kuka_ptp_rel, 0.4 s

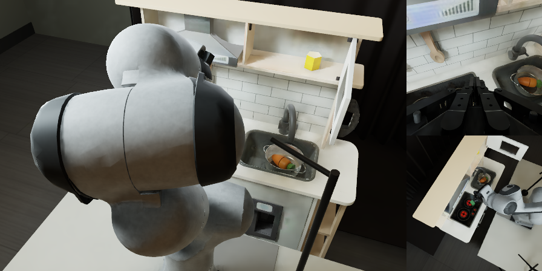R joints 11 -41 8 -165 -53 153 36, 416 97 257, 67 -24 -70, -34 -94 0, 1. Camera -378 -174 822, 71 26 -66, 35 -94 0

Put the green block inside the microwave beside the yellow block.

PTP_REL {A1 -0.10, A2 0.19, A3 0.80, A4 -0.22, A5 -0.21, A6 -0.03, A7 1.09}
GRIP(41.3)
